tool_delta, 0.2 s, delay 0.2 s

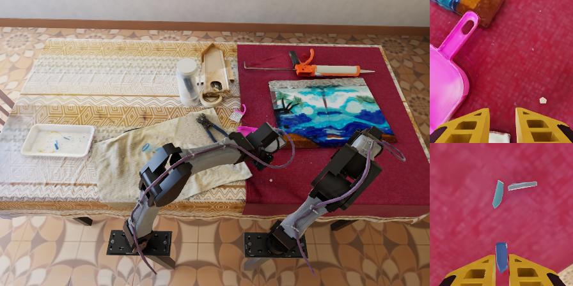R 470 900 397, 7 100 7, 71 0 -71, 6. L 192 850 435, 47 83 30, 53 1 -85, 17. Camera 955, 1 87 50, 100 -1 0

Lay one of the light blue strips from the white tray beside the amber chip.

R418412459505503451494 L465375442517497472506
